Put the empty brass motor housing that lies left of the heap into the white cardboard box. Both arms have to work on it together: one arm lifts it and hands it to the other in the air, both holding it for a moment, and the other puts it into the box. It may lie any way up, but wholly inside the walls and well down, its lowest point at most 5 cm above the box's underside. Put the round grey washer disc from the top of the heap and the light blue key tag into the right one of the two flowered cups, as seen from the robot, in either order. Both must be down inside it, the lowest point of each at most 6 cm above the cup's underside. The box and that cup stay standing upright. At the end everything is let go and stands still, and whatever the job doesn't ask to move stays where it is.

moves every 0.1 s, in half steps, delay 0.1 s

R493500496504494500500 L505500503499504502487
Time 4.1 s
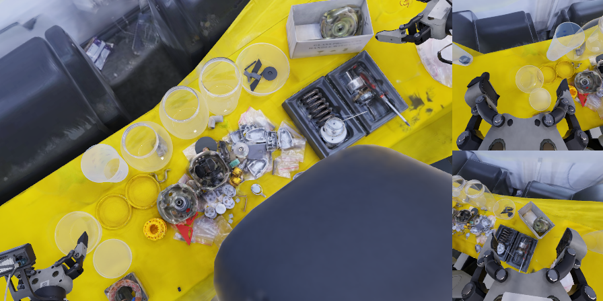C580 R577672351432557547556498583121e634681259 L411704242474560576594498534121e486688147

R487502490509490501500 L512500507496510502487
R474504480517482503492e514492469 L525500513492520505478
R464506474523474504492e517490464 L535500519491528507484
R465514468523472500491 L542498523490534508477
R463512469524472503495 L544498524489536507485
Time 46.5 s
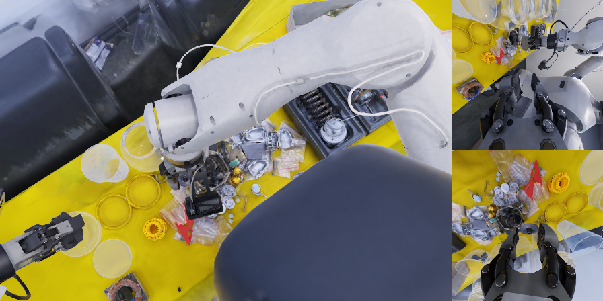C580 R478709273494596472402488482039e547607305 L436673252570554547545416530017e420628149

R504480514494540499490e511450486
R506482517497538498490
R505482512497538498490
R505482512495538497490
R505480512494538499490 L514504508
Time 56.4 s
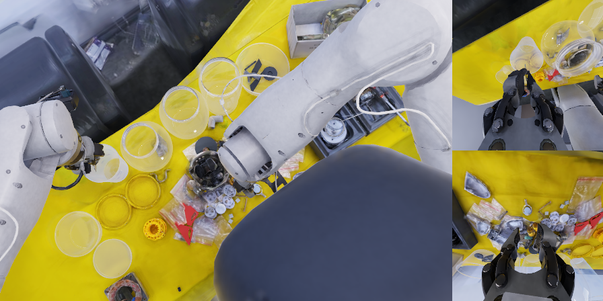C580 R516728272509599487425498434033e550603305 L431701283501600500597499523000e416623206

R511514490501488498500 L496496500
R508512491501492498500
R508510491501492498500
R508510491500490500500 Le503480499
R510512492500490500500 Le503474502
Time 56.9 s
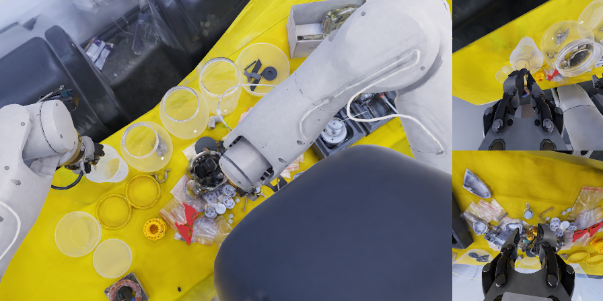C580 R517730271510599489431499428033e548604304 L431701283501600500597499523000e416619207

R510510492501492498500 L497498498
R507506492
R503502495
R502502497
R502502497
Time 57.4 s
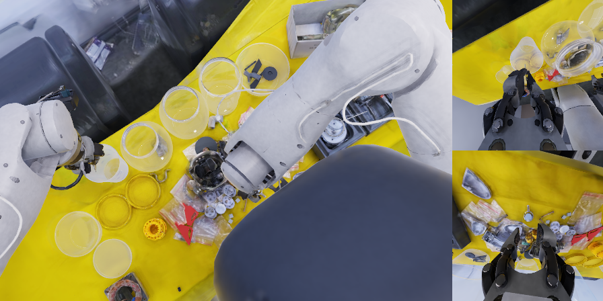C580 R519731270511599490433500425033e546605303 L430701283500600500597500523000e417617207

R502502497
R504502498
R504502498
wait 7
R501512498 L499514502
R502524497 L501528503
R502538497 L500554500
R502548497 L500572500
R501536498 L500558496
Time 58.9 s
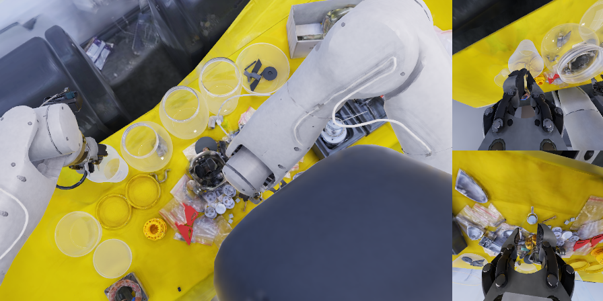C580 R519738270511599490434500425033e545609304 L430709284500600501597500523000e417620209

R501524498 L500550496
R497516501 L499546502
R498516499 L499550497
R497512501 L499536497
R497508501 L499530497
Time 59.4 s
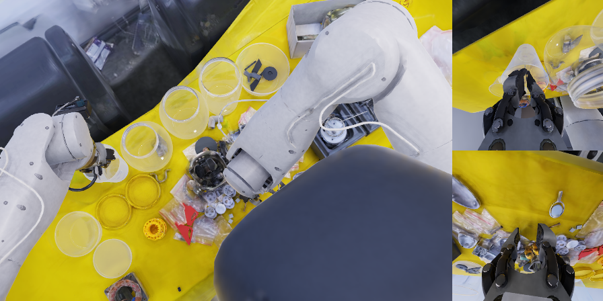C580 R520743269512599490434500425033e543613304 L430720283500600500597500523000e417625211

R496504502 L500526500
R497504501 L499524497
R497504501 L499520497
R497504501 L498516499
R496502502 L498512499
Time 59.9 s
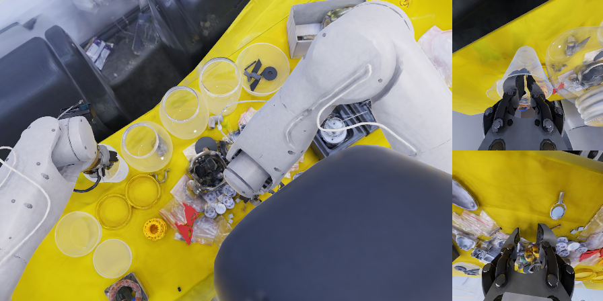C580 R520743269512599490434500425033e542614304 L430724283500600500597500523000e418627212

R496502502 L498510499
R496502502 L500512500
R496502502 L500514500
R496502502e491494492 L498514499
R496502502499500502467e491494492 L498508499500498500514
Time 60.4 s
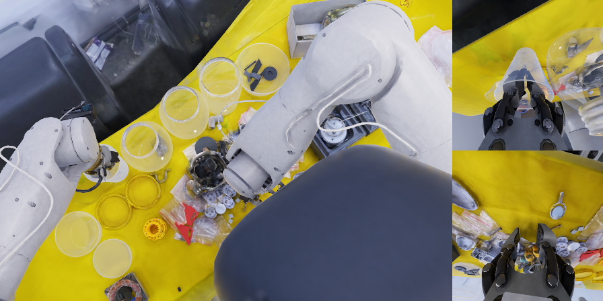C580 R520743269512599490433500425033e542614304 L430726284500600500597500523000e418629212

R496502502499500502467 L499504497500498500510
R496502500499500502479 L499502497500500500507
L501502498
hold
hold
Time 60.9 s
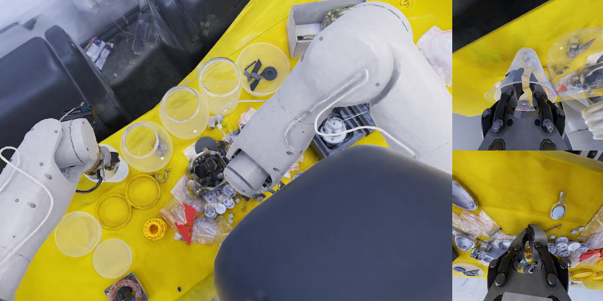C580 R520744269512599489434500425000e541613303 L430726283500600500597500523010e418629212

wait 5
R499490497500500500520 L502490501
R500480496500500500520 L502480501
R500468477502502501526 L499454502
R500462461502502501513 L498434503
R498474441501500503511 L497422505
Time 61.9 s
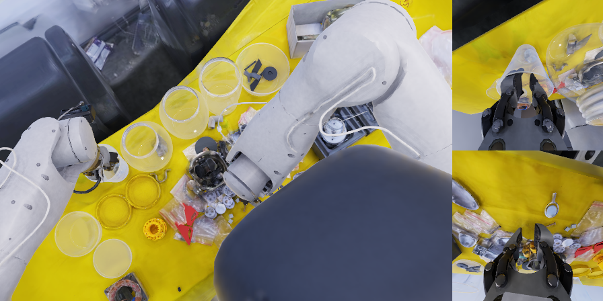C580 R519739265511599490433500426029e541611302 L430720283500600499597500523010e418626211

R496490440503498502505 L497426505
R502498445 L498444503
R503508464 L501454503
R504514481500500500500 L502460501
R503514490 L498462503
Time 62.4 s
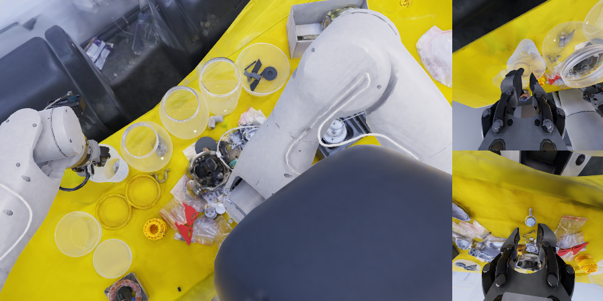C580 R518739255509599492433500425034e538613300 L430707283500600500597500523010e417620208

R502512492 L499470502
R501510494 L499476502
R503512495 L502480501
R504512498 L500482500e504476500
R503512499 L500484500e504474500
